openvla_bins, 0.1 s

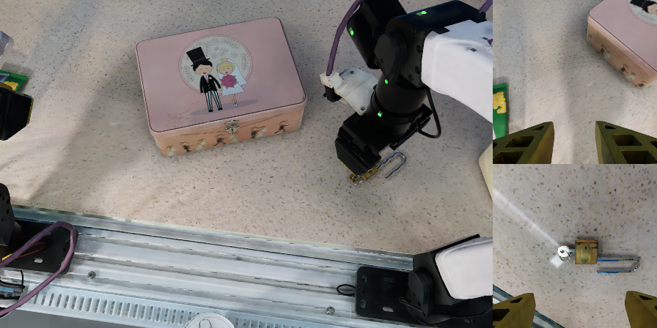R 183 -22 697, 1 43 91, 77 -58 27, 61. L -293 -84 607, 32 -26 91, 88 43 -19, 28. Camera 712, 0 -41 -91

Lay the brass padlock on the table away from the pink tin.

done
